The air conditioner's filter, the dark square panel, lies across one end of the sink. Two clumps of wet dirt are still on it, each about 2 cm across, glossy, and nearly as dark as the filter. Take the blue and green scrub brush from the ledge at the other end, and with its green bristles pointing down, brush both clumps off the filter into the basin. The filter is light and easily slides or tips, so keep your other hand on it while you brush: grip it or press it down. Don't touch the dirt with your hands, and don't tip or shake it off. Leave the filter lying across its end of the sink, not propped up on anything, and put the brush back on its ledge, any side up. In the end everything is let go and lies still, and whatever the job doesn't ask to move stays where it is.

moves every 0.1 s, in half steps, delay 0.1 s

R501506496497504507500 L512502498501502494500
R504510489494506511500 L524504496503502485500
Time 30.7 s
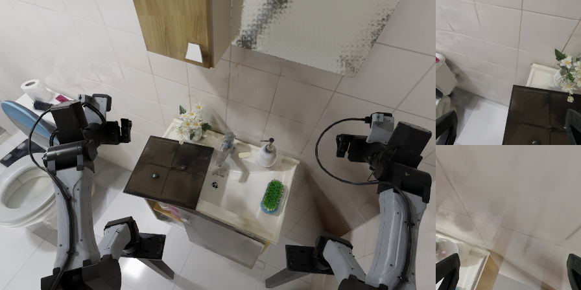C556 R603646358505558581600500494098 L425646368505555584600501494098

R506524477485514527500 L551512491505506469500
R506534466479520540500 L577514488508510452500
R498544458469528556500 L607512483508516433500
R489546451465532567500 L623508482508518419500
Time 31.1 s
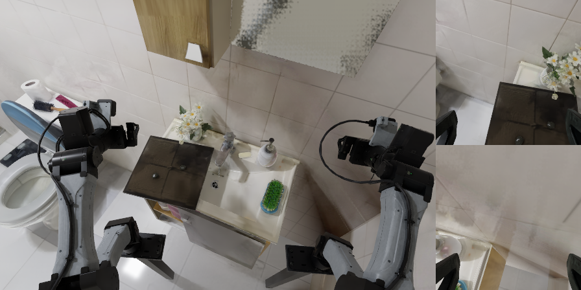C556 R605650355504565576598511485098 L433650366514554583599488491098

R469552451458532571500 L634508476500522411500
R450562450452532572500 L635506474496524407500
R425576455444528563500 L632500468487526407500
R409584457439526554500 L628502465479528408500
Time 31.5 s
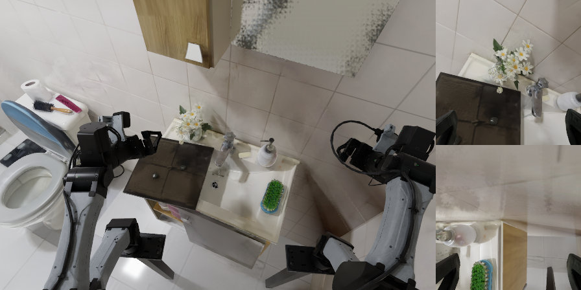C556 R604660350493579561587535464098 L452655360544544579584450481098

R396596462437518532500 L624496455472532412500
R396612462433516512500 L621494450468534414500
R394620462443508486500 L615494441461538420500
R401616469455504465500 L610494436456540425500
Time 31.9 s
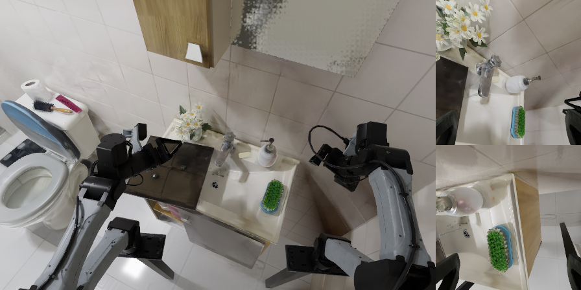C556 R584675346479592534581536454098 L471660353571533562554418482098

R406606476483502448495 L603492429451542432495
R412596487508500442495 L598492422448544436495
R424582493529504446500 L584490426450540446500
R433566502543508454500 L571490432451536454500
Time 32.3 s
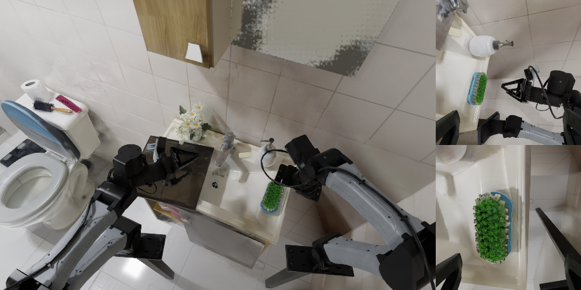C556 R563694338497598518593509464094 L487664342590521538523403499093

R458542514545514466500 L550484448463528466500
R473524517542514476500 L536480461473522472500
R496506521532516486500 L520476476486514480500
R511498518523514490500 L512480486494508487500
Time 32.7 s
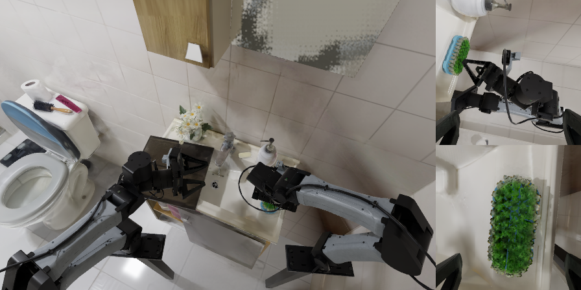C556 R552702336511593534594501467094 L494665334597513522510402517093

R519496513515510491500 L506484491499506492500
R519500507508506490500 L504490491501504494500
R519500503506504491500 L504492491501504496500
R516500501504502491500 L503494493
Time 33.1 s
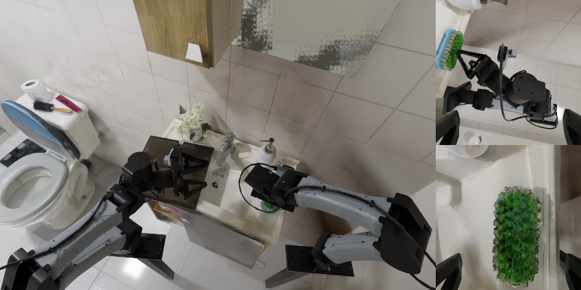C556 R552701338513591539593503462094 L495663334597511520507402519093

R514500499503502491500 L501494496
R510500498501500494500 L501496496
R506500499
R506500497
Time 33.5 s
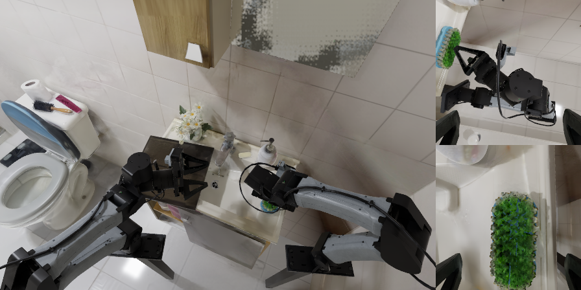C556 R553701339516590541592502461094 L495662333598509519506402518093

R503502495
R503502495
hold
hold
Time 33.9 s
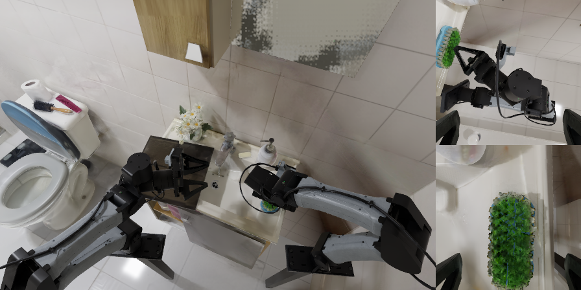C556 R554701339517590541592500461094 L495662333598509519506402518093

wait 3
R501512506
R502522512
R506544523500498500494
R504556536501498504494
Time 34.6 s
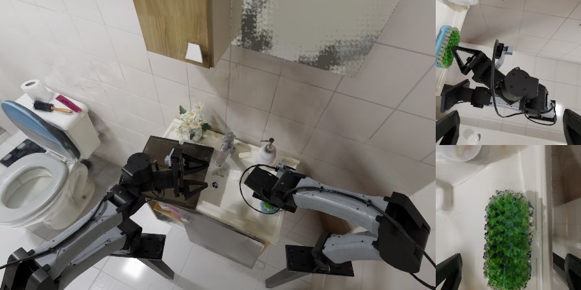C556 R555703338518590540592498462093 L495662333598509519506402518093

R501556540503498506500
R493548540505496507500
R484530533506494509500
R483518528506496511500
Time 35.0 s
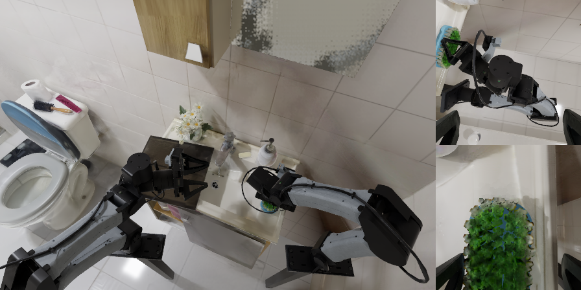C556 R558713342521590539592495461088 L495662333598509519506402518093

R483506521504496509500
R486502515504498509500
R487502508501498508460
R489502506501498506460
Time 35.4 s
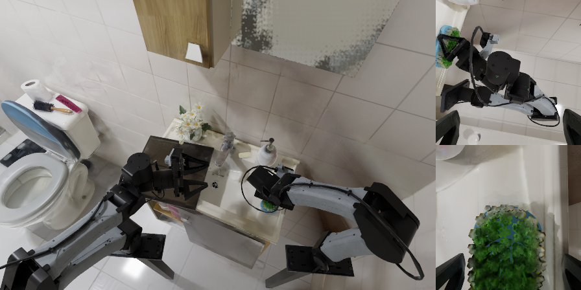C556 R557714344519589540592497462079 L495662333598509519506402518093

R491502506499498506460
R492502503499498504460
R494502501497500505460
R496502501499500504460
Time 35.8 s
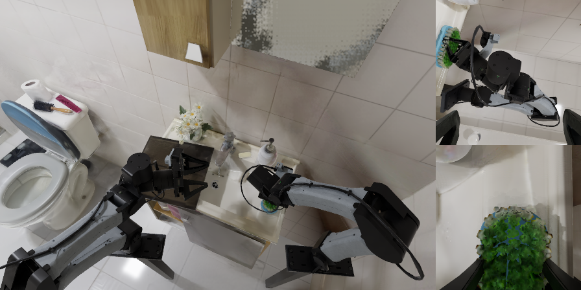C556 R557714345518589541593498463046 L495662333598509519506402518093

R496502501499500504460
R496502501499500504460
R496502499
R496502499
R496502499
R496502499
R496502499
R496502499
R496502499
R496502501
R496494499
R496486499
R489462496501502514490
R481436493504502522490
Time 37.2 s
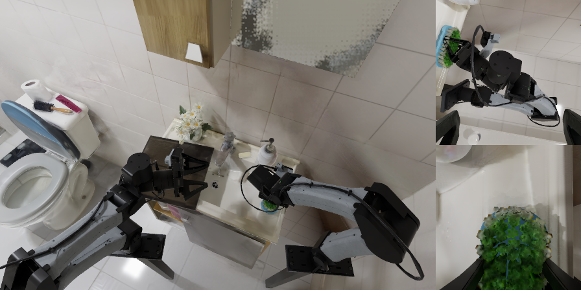C556 R557714345518590541593499463046 L495662333598509519506402518093

R465404488509502539490
R452382490516504554490
R439382489518506568490
R431390490520506576490
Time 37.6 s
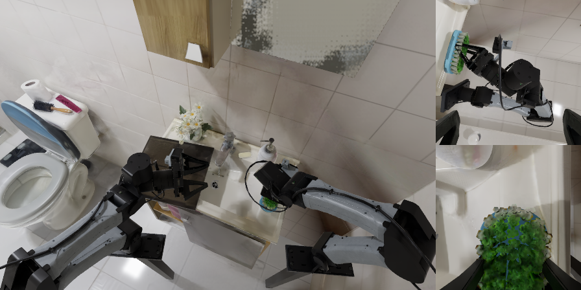C556 R553702342501590544591517463046 L495662333598509519506402518093

R420404494518506580490
R411410500519504584490
R405416505520504588490
R402416509522504591490
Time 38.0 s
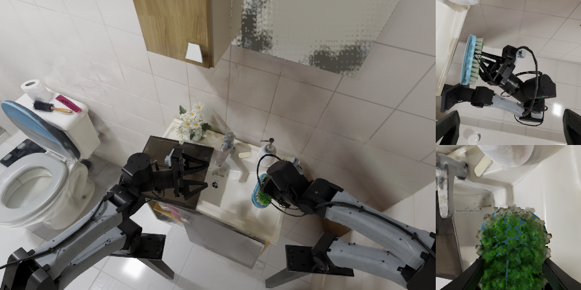C556 R544690340471581551578551463046 L495662333598509519506402518093

R399406514525504595490
R396392519528506599490
R399384524529506603490
R401378528531506604490
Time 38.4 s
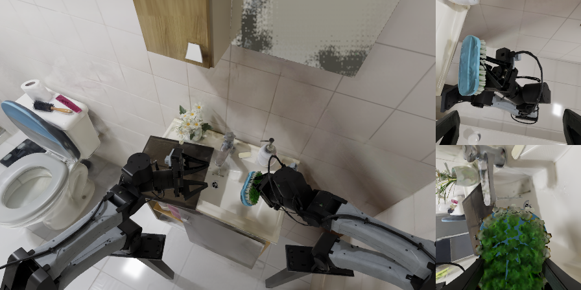C556 R533686340446562557553578465046 L495662333598509519506402518093

R414378532530506600490
R420376533531506594490
R436380528529504580490
R451384521526502568490
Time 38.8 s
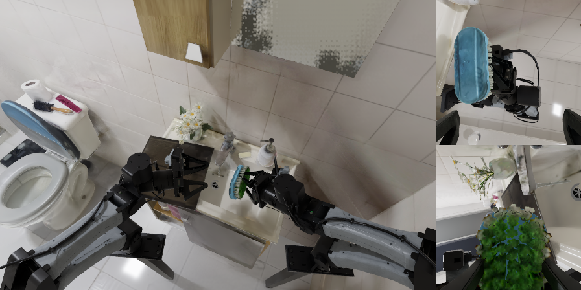C556 R523682343431537562522593470046 L495662333598509519506402518093

R470392515524502555490
R481408509520502541490
R487426504515502530490
R490438502512500524490
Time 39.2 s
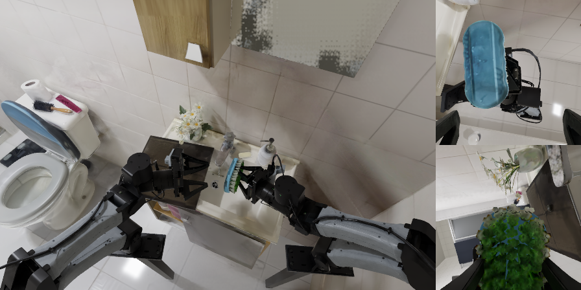C556 R519675345427521565505597475046 L495662333598509519506402518093

R492448501512500520490
R492450501511500518490
R494458501509500515490
R496468501506502511490
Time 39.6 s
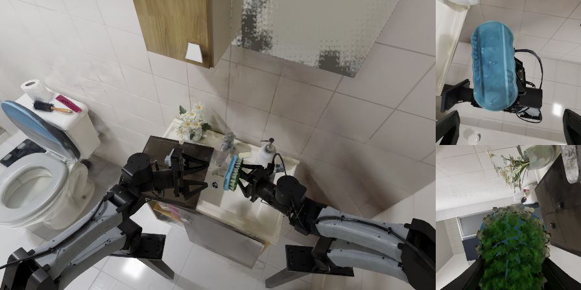C556 R518672346426515565500597478046 L495662333598509519506402518093

R498476502505502507490
R500482502503502506490
R500486502
R500492502
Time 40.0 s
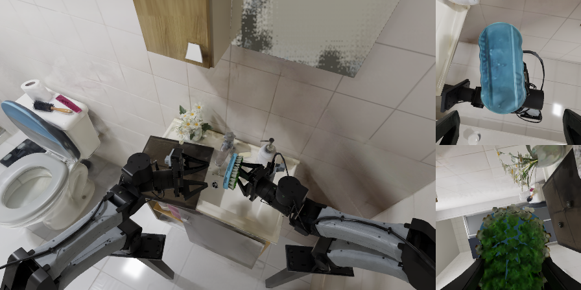C556 R518669346426511566497598480046 L495662333598509519506402518093

R500492500
R500494500
R500494500
R498494500
R498496500
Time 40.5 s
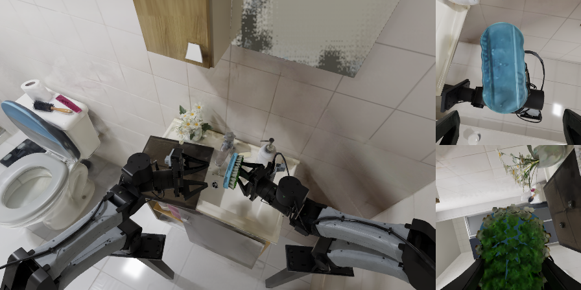C556 R518669346426511566496598480046 L495662333598509519506402518093

hold
hold
hold
hold
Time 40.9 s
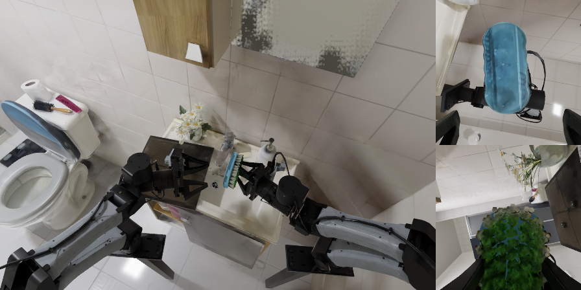C556 R518668346426510566495598480046 L495663333598509519506402518093

L509502504500502500500
L519506507
L541510513500506502500
L558508520504506499500
L567498524508502497495
L572478528513498492495
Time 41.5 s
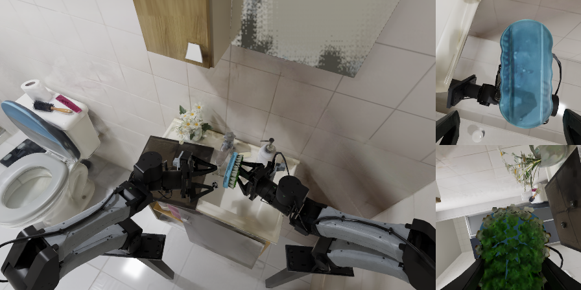C556 R518668346426510566495598480046 L502670333598516512512404524092

L562458528516496487500
L552444529517494483500
R492502491500492498490 L540448519514496485500
R483506485500486498490 L534452510510500486500
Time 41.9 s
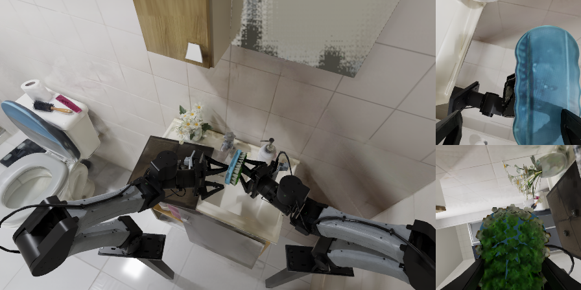C556 R521667348431509572494598481046 L510672337597517515513404523089

R476508478500482498490 L527454501510504488500
R471510477499480496490 L522456498508506488500
R471510473499478496490 L520456496508506488460
R469510473499478496490 L519456495508506488460
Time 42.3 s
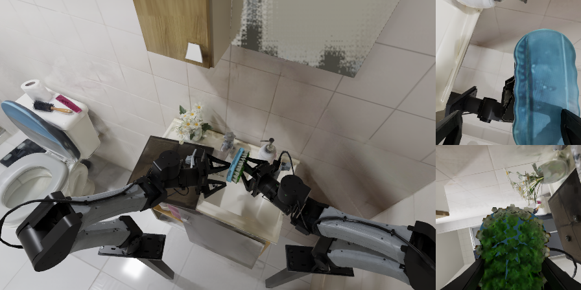C556 R522667349433510574493598481046 L511671338597516518512403522080

R469504475500478498490 L519466493504508491460
R471498477502480500490 L516480487501510496460
R471496477502480502490 L514484487499510496460
R472488479505480505490 L513490483498510498477
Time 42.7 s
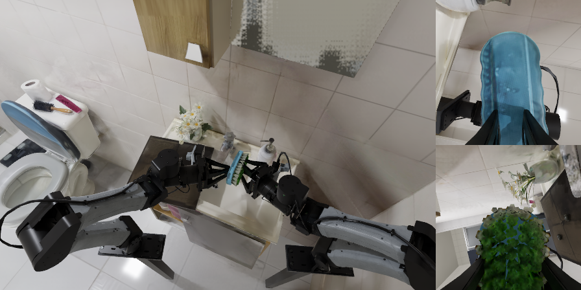C556 R522670349432514572497598478046 L512667340597511520508402518013

R470480479508480509490 L515494481498512498500
R472480481508482509490 L515494481498512498500
R472480481508482509490 L513494481498512498500
R472478481508482509490 L513492481498512498500
R472478481508482509490 L513492481498512498500
R472478481508482509490 L513494481498512498500
R472480481508482509490 L513492481498512498500
R472478481508482509490 L513492481498512498500
R472480481508482509490 L513494481498512498500
R472480481508482509490 L513494481498512498500
R472478481508482509490 L513492481498512498500
R472480481508482509490 L513492481498512498500
R472480481508482509490 L513494481498512498540
R472480481508482509490 L513492481498512498540
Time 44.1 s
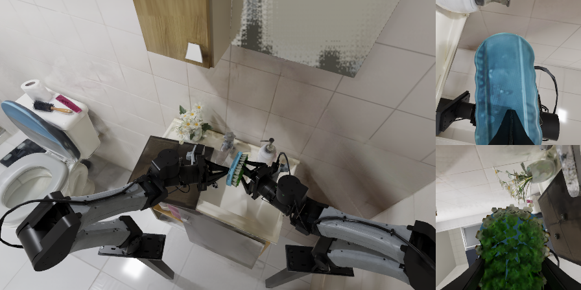C556 R522671348432515572498597478046 L512668340597511521508402518006

R472482479505482507490 L515490479498514498540
R471498477502480502490 L513482483501512494540
R471502475502478500490 L513480483501512494540
R471510473499478496490 L515474483504512491527
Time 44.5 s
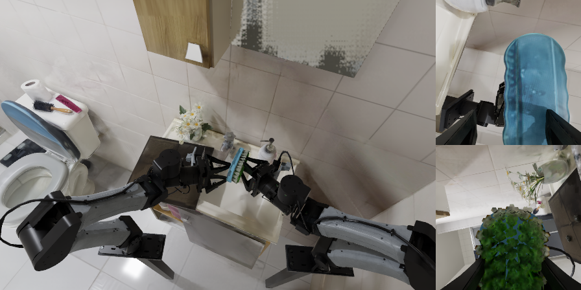C556 R522666349433508574491598482046 L512670339597515520511403521071

R468522471497476492490 L515470483504512491510
R468528471496476491490 L513470483504512491500
R468530471494476489490 L514470485504512491500
R468530471494476489490 L514470485504512491500
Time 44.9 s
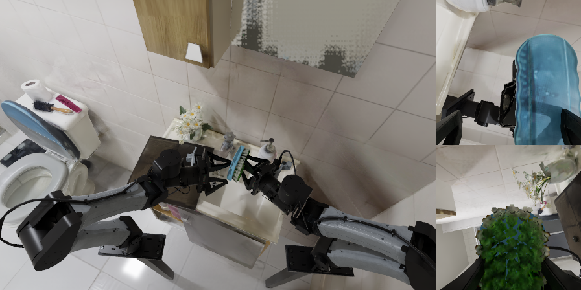C556 R522664350433505574490598483046 L512670339597515520511403521089

R468530471494476489490 L514470485504512491500
R468530471494476489490 L514470485504512491500
R468530471494476491490 L514470485504512491500
R468530471494476491490 L514470485504512491500
R468530471494476491490 L514470485504512491500
R468530471494476489490 L514470485504512491500
R468530471494476489490 L516470485504512491500
R468530471494476491490 L516470485504512491500
R468530471494476491490 L514470485504512491500
R468530471494476491490 L500470490504512491500
R468530471494476491490 L489470494504512491500
R468530471494476491490 L475470498504512491500
R471530473496478489490 L468470502506510491500
R483526483496484491490 L476478500505508493500
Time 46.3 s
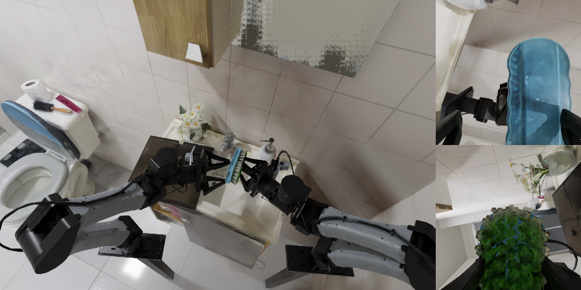C556 R519666347428508569492598481046 L509668340598513517510403520089

R500510498 L487492494502508498500
R507500507 L496502491500506500500
R510498508502506500490 L497502494
R510498508502506502490 L496500499
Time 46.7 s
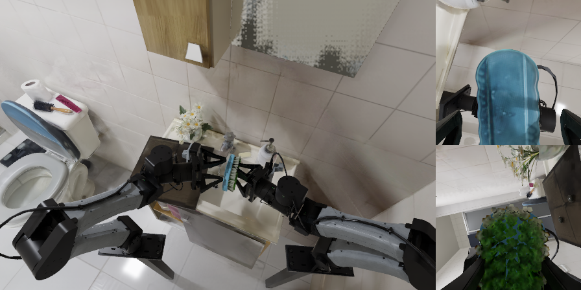C556 R516669344423511563497598479046 L508666339598511516508402518089

R510498508502506502490 L496498499
R507498507502506502490
R507498507
R505498503
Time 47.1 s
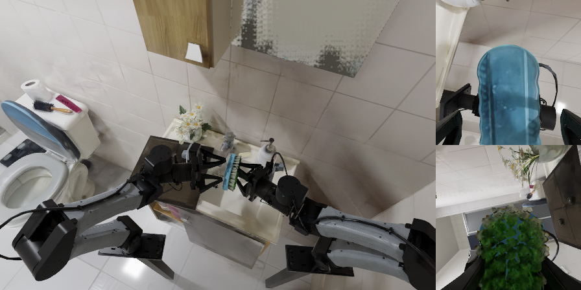C556 R517668345424511564497598480046 L507666339598511515508402518089

hold
hold
hold
hold
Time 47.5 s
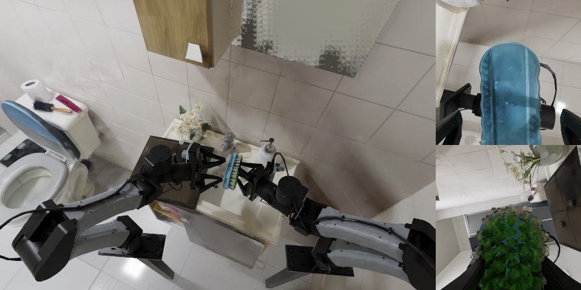C556 R517668345425510566496598480046 L507666339598511515508402518089

hold
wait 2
L508500497
L513500494500498498500
L526500485500494498500
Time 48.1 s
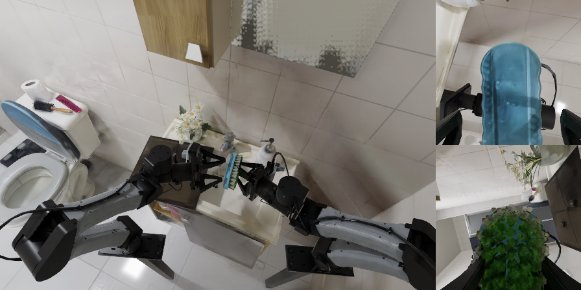C556 R517668345425510566496598481046 L507666339598511514508402518089

L537498481500490498500
L542494484499488496500
L538492495499484496500
L528492507499484496500
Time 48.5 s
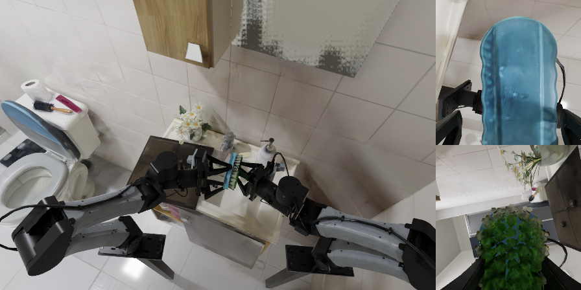C556 R517668345425510566496598481046 L512667334598512514509402518089

L521488513501486496500
L513484514501490494500
L510482510501492494500
L509480506501496494460
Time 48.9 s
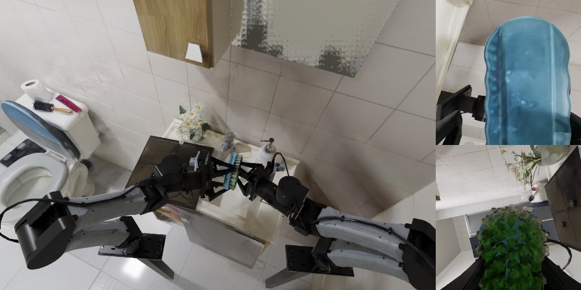C556 R517668345425510566496598481046 L514669334597513518509402519089

L509480504501496494460
R500496502 L509486503499498496460
R500490502 L509490503500498498460
R500490502 L507490503500498498460
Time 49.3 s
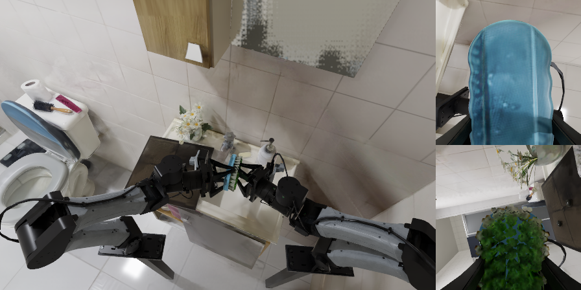C556 R517670345425512565498598480046 L514667335598511519507402518059

R500490502 L507490503500498498460
R500490502 L506492501
R498490500 L506492501
R498490500 L504492499
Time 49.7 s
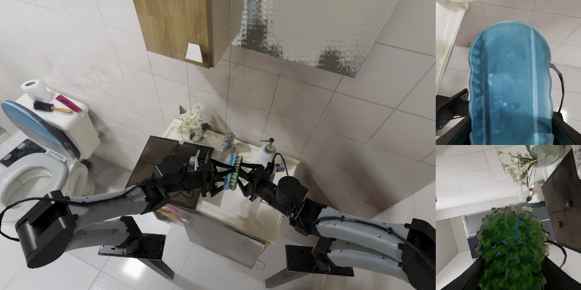C556 R518670345425512566497598480046 L515667335597511521507402518059

R498490500 L504492497
R498490500 L504492497
R498490500 L503492495
R498490500 L501492496
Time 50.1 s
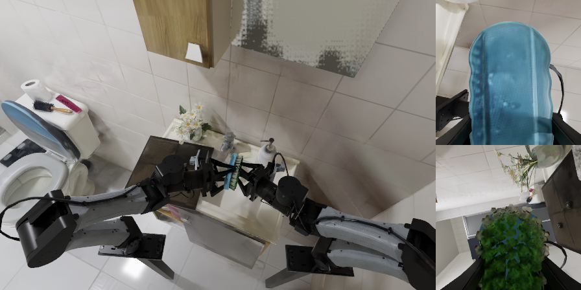C556 R518670346426512566497598480046 L515667336597511521507402518059

R498490500 L501492496
R498490498500500502525 L502492498
R498490498500498502525 L502492498
R498490500500498502523 L502492498
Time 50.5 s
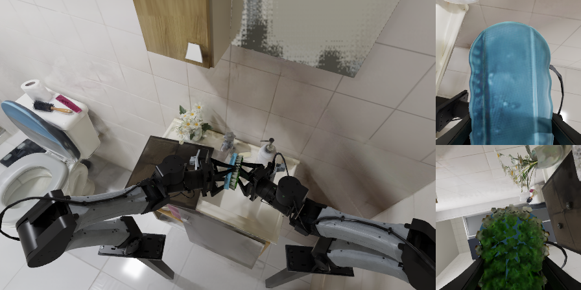C556 R518669346426511567496598480058 L515667336597512522507402519059

R496502499 L499490496
R495506497 L499492496
R495506497 L499494496
R495508497 L499494496
R504506489 L499494496
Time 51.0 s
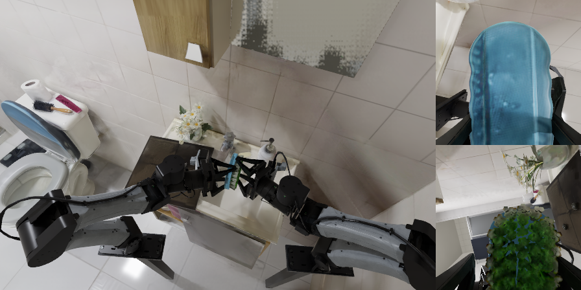C556 R518667346426509567495598481070 L515667336597512522507402520059

R513504481 L499494496
R525510467502496489500 L494500499505502503490
R535520455507496482500 L489506506506500509490
R531548448515492461491 L477528518508496523490
